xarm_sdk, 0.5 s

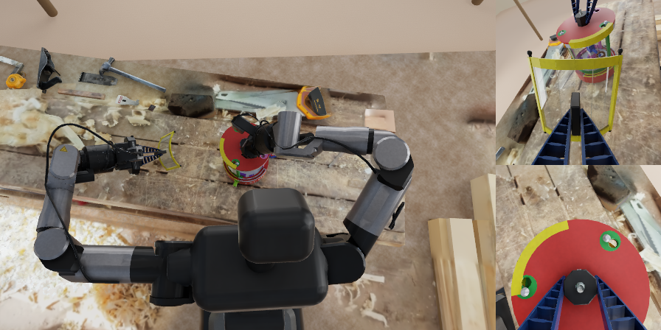R 396 14 217, 27 42 -87, 84 -55 0, 37. L 369 312 238, 26 -83 -49, -95 -13 -29, 10. Camera -14 33 1271, 30 -2 -95, -5 -100 1
right.set_servo_cartesian([396.4, 14.1, 217.2, -180.0, -29.9, 56.7])
right.set_gripper_position(312)
left.set_servo_cartesian([368.7, 312.3, 238.0, -149.6, -55.0, -107.9])
left.set_gripper_position(85)

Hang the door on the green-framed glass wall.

right.set_servo_cartesian([396.4, 14.2, 217.3, -180.0, -29.9, 56.8])
right.set_gripper_position(0)
left.set_servo_cartesian([372.2, 242.7, 177.4, -145.4, -68.2, -107.1])
left.set_gripper_position(0)
